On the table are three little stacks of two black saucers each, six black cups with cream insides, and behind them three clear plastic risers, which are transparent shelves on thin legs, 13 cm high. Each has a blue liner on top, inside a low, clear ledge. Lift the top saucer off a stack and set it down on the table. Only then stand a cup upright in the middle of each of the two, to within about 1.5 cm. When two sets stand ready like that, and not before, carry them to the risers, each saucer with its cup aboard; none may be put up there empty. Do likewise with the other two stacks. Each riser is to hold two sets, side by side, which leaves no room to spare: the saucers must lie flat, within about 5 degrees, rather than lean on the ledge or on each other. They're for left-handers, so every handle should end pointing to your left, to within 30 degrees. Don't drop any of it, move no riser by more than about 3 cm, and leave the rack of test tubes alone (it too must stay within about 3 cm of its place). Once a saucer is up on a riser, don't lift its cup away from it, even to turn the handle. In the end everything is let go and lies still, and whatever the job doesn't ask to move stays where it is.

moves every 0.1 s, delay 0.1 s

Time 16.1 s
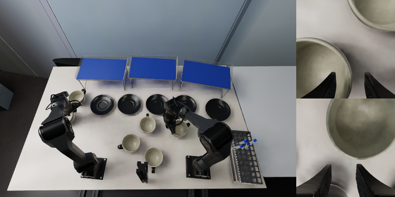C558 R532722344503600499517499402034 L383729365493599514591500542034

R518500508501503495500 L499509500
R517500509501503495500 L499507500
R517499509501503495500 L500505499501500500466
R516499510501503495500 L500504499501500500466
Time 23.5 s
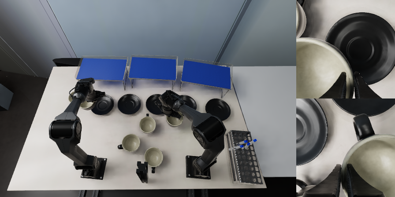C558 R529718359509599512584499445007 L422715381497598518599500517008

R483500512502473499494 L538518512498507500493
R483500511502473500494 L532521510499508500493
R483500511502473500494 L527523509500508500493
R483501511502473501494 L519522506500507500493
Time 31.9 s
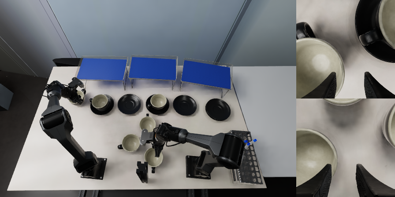C558 R512720314486599501517501599034 L393721385520597516574496433033

R501503494502505502500 L494501501505513498500
R501504494501505501500 L493502500505513498500
R501505494501505501500 L494503500505513497500
R501506494501506501500 L495504500505513497500
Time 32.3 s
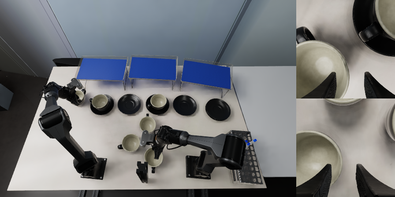C558 R512721311484599502523501597034 L391721385524595519563499423033

R501505497501504500500 L496503500504509498500
R501503499 L498501500502505499500
R501501501
R502502502
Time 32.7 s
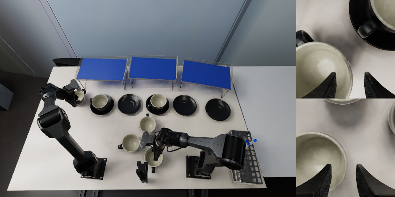C558 R512722310484599503527502596034 L390722386527594519557501418033

R502502502
R502502502
R502501501
hold
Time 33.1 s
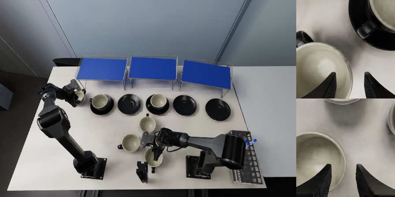C558 R512722310484599504526501597034 L390722385527594519557500418033

hold
hold
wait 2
R499509500 L499509499
R498519500 L498519499
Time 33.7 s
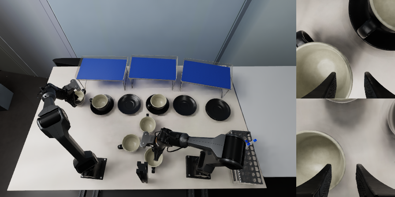C558 R512722310484599504526500597034 L390722385528594519557500418033

R498522500 L498522499
R499521500 L498522500
R499516500 L499517500
R499513500 L499513500
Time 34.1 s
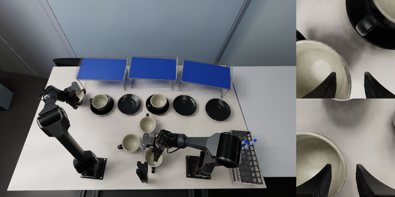C558 R512728310484599504526500597034 L390729385529594518556499417033

R500510500 L499510500
R500508500 L499508500
R501505500500500500466 L499506500500499500467
R501504500500500500466 L499504499500499500467
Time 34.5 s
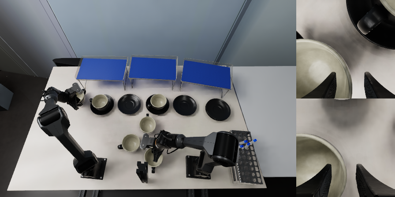C558 R511730310483598505526500597020 L390731385529594519556499417019

R501503499500500499481 L499503499500499500482
R501503499499500499494 L500504498499499500493
R501503500499501499494 L501504499499499500493
R501503500499500499494 L501504498499499500493
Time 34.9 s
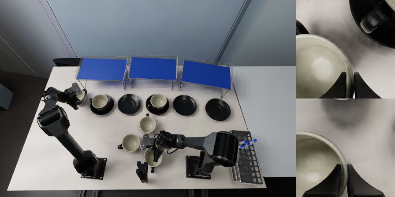C558 R511731310483598505526500597007 L389730386528594520557501418008

R500494499 L501494499
R500485500 L501485498
R501475500 L500475499
R499466501 L500466499500500501493
R496471502 L499469501
R495480503501501503494 L497473504504501503493
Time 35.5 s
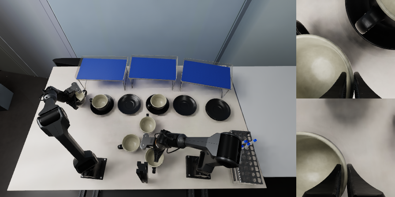C558 R513725309486599503525501597007 L390727384530594516558495419008

R496488503501501503494 L496478506505501503493
R497490502501501503494 L496481505505501503493
R496490503501501503494 L497481506505501503493
R496490503501500503494 L497481506505501503493
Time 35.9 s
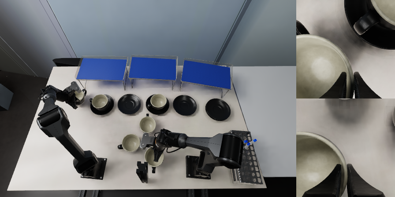C558 R512724309486599503525501597007 L390726384530594517558496419008

R497492502 L497485505504501503493
R497495502 L498491503
R499498501 L499496501
hold
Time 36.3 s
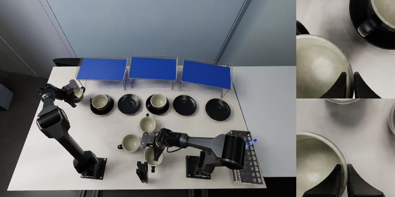C558 R512722310484599504526500597007 L389722385528594520558500419008

hold
hold
hold
R510498511500506500494 L508489501500494500493
R520497522500511500494 L517477502500487500493
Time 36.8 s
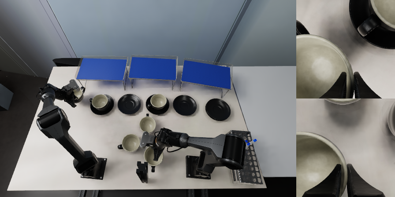C558 R512722311484599504527500596007 L389721385527594520558501419008

R523498524500513500494 L520474502500485499493
R527499525500513499494 L529478502500484499493
R529500526499513499494 L534483501499484499493
R531499529499513499494 L539485501499483499493
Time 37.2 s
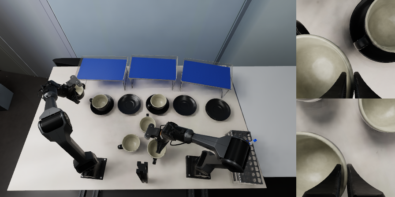C558 R520720321484598508542499591007 L398712385524594524570500429008

R522500518499508499494 L526491501499487499493
R521500518499509499494 L526493502500486500493
R524500522498510500494 L530494502500485500493
R528499528499513500494 L537492502501483500493
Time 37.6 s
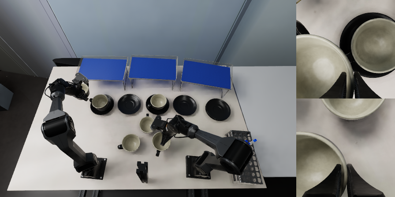C558 R528719330486598510553499585007 L409708386521594526580499440008

R519499519499508500494 L527495502501488500493
R519500520499509500494 L526496503501487500493
R522501523498511499494 L529497504501486500493
R527501528498513499494 L535496504501484500493
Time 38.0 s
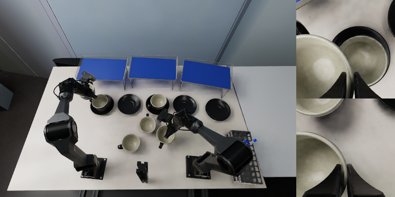C558 R535718338487598512563499578007 L420705386517595527587499451008

R528501530498514500494 L537497504502484500493
R529501531499514500494 L536498504502484500493
R528501530499513500494 L534499504502484500493
R528501530498513500494 L534500504502484500493
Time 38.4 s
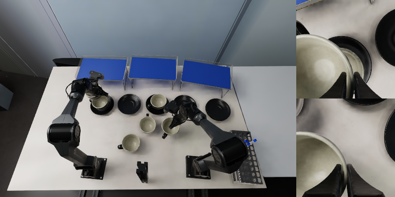C558 R544717349489598514574499567007 L433704386513595529594498466008

R528502530498514500494 L535500505502484501493
R528502530498514501494 L534500507503485501493
R528503530499514501494 L536501509503484500493
R528503530499514501494 L537505509503484500493
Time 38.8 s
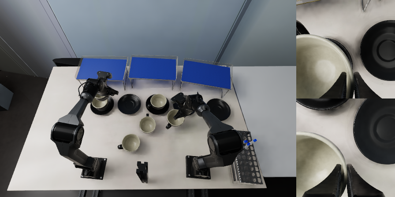C558 R553717360491598516584499554007 L445703386507595531598499482008

R526503529499514500494 L537507508502484500493
R527505529498515500494 L538510507502484500493
R528506530498515500494 L539512507501483501493
R527506528498515500494 L538513505501484501493
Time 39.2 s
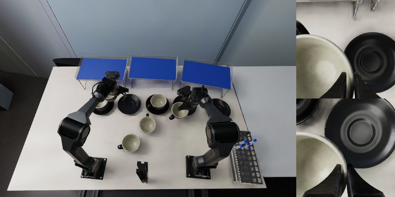C558 R562717371493598517592500540007 L458705387501594533600498500008

R526508526499515500494 L537518505500483501493
R525511525499515500494 L536522505500482501493
R524512523499515500494 L534523504500483502493
R520514518499514500494 L530529504500482502493
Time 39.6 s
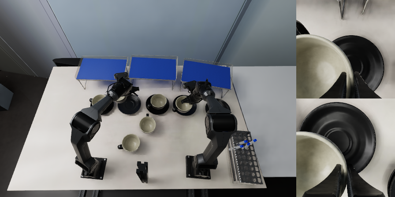C558 R570720380496598517597500525007 L471710389496595532598498519008

R516516514499513500494 L527534505500480502493
R511515509500510500494 L519530505501483502493
R507514507501508500494 L511531505501484503493
R504514505501506500494 L505531505500484503493
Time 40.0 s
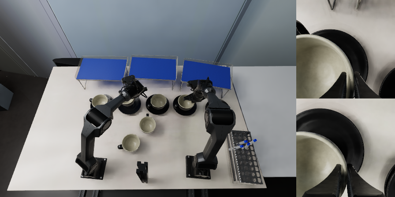C558 R573724383497599516599500513007 L480719390490595531593497538008

R502512503501504500494 L501528505500487503493
R501511501 L498524503500491503493
R501509500 L497517502501496503493
R501508499 L497512502501498503493
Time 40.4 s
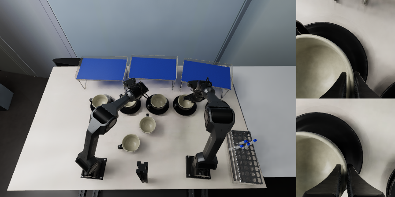C558 R574726384498599517599501511007 L480726391486595529587498549008

R501506499 L498510501
R501505499 L498510500500501503493
R501505500499500499522 L498509500500501503493
R501505500499500499522 L498509499500501503493
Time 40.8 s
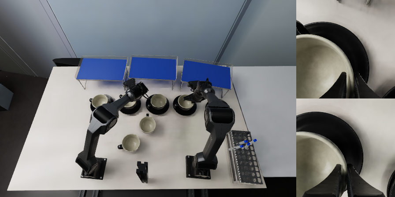C558 R574727384498598517599501510013 L480726391485594529587498550008

R501504499499500500515 L498509499500501503493
R500504499 L498509499500501503493
R500504499 L498507500
R500504499 L498504500
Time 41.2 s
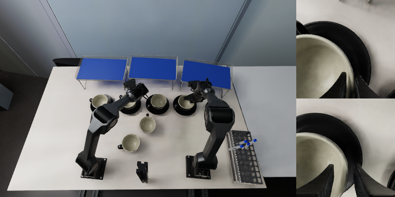C558 R574727384498598517599500510027 L480728391484594529587500549008

R500502499 L499503500
R500498499 L499503500499500501521
R500494499 L499503499499500500521
R499484499501501500500 L500499499499500500515
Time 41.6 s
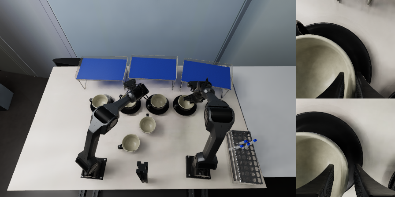C558 R574728384498599517599500510027 L480728391483594530587500549026

R498475498502502500500 L500496499
R489469494506506501495 L497485498500499499500
R481468490509509502495 L495474497501499497500
R469478484511511505500 L484470491502497494495
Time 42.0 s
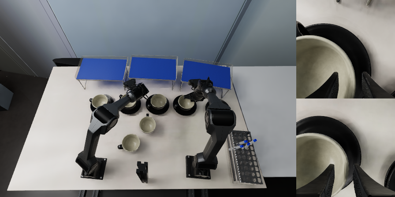C558 R572719383498597522600501504024 L480725391484594531588499548027

R462488481512511506500 L475471485502496492495
R464494483510510506500 L474480484501496492500
R464498484509509508500 L472489484501494490500
R463501483509508509500 L469495481502493489500
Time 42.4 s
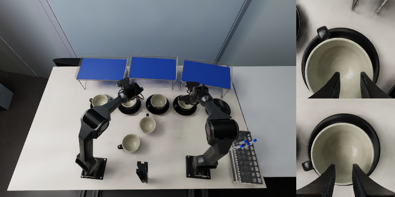C558 R561717377495594533599507493023 L471717386488594533586493551023

R461503482509509510500 L465498479502492488500
R460505482508509511500 L464500479503491488500
R460506483507509512500 L464502479503490487500
R461507483506508512500 L464503479504489487500
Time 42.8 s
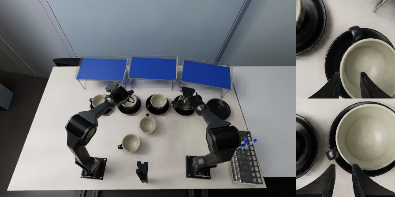C558 R549719371489591541597518485023 L459717378495593535581483557023

R473504489505505509500 L477502486503491490500
R476504490504506509500 L478503487503490490500
R476505490504507510500 L474504485504489490500
R473507488504508512500 L468505482504487489500
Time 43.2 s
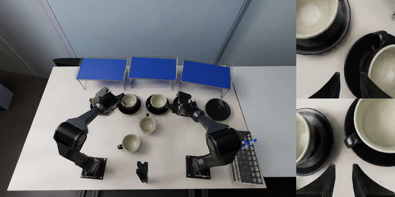C558 R541722367484588546593529477023 L449718373500592539573473563023

R478506490504510512500 L465507481505485488500
R482504493504511513500 L465508481506484488500
R487502495503510511500 L471507484506485489500
R488502496503511513500 L471508485507483488500
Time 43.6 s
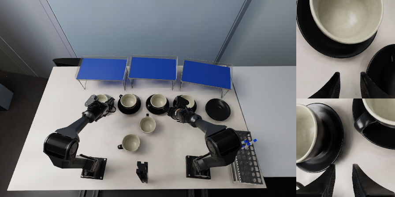C558 R535724364479584550585542467023 L437721366502590544560463571023

R489502496503514515500 L470509486508481487500
R489503496503515517500 L474509488510481485500
R489504497503517518500 L479508491512482485500
R490504497502517518500 L485505495514484485500
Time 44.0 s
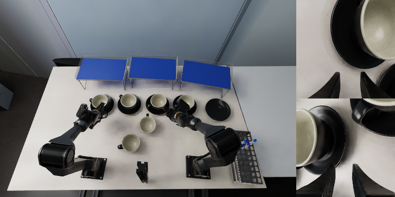C558 R532725363474578557570556456023 L428725361504585553540450577023

R491506497501517518500 L488504497514484485500
R492508497499516518500 L489504499513485486500
R492509497499515518500 L489505500512485487500
R492509499499513516500 L491506502511486488500
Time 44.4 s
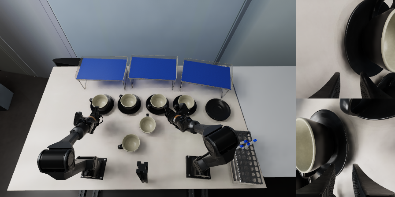C558 R530727363471572563547568443023 L425728359506576565521436574023

R493509500499512514500 L492507504510487489500
R494509502499508510500 L494508506506491492500
R495509502499505506500 L495508507504494495500
R496508502499502504500 L497507507502495497500
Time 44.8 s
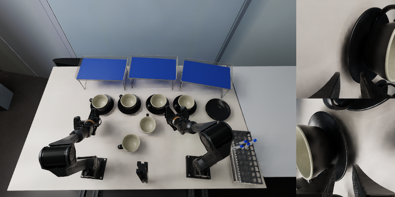C558 R529730364470569566531572438023 L424730360506570572508428569023

R496507502 L497507506501496498500
R495507503 L497508506500497499500
R496506505 L498508507
R497504505 L498505506
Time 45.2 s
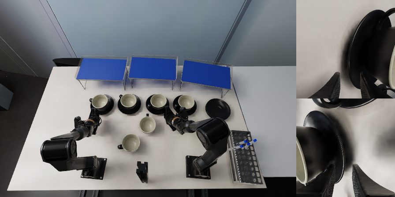C558 R528732365469570565529572437023 L423733362506570571506428569023

R498501503 L498501506
R499500501 L498499505
R499500501 L498499504
L498499504
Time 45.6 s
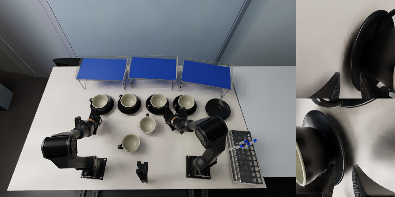C558 R527733366469569565529572437023 L423733362506570571506428569023

L498499504
L498499503
L499499502
hold
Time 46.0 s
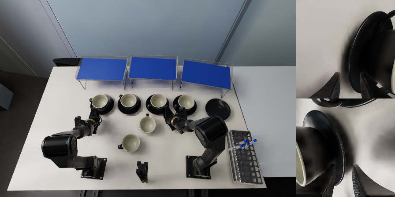C558 R527733366469569565529572437023 L423733363505569572505428569023

hold
hold
hold
R497503504 L500504505
R494507508 L501508511
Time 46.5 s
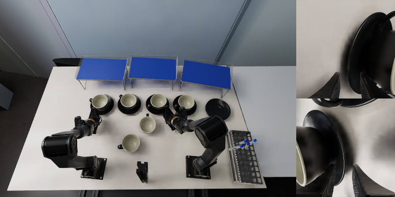C558 R527733366469569565529572437023 L423733363505569572505428569023

R492509511 L501510514
R492509512 L502509514
R494507510 L502507512
R495506508 L502506510
